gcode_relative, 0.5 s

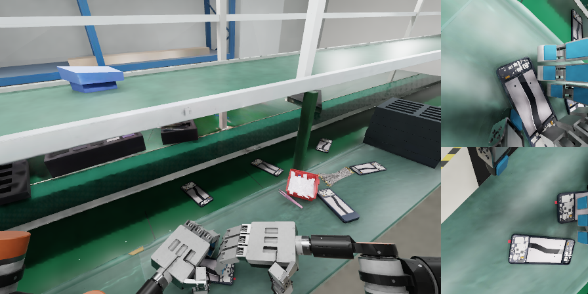R 413 -101 46, -1 -26 -97, -76 -63 17, 141, tips -101 -33 150, -162 -199 128, -135 -219 125, -105 -237 123. L 461 71 16, 12 9 -99, 99 0 12, 46, tips -100 59 139, -114 139 143, -71 127 132, -42 139 125. Base. Camera 122 0 649, 85 2 -52, 1 -100 -2

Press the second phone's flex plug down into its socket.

T1 G91 G1 X0.7 Y0.2 Z-4.6 A0.0 B0.0 C0.0 S140.8
T2 G91 G1 X0.0 Y0.0 Z0.0 A0.0 B0.0 C0.0 S44.5
